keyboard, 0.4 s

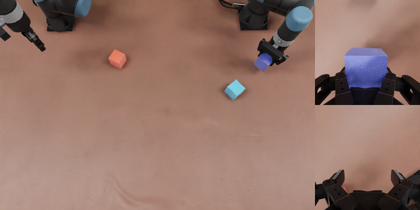R -494 767 539, 0 100 0, -72 0 69, 85. L 497 959 567, 0 100 0, -70 0 71, 50. Camera 1047, -2 94 33, 100 2 0

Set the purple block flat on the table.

R> x1 L> f24 x40
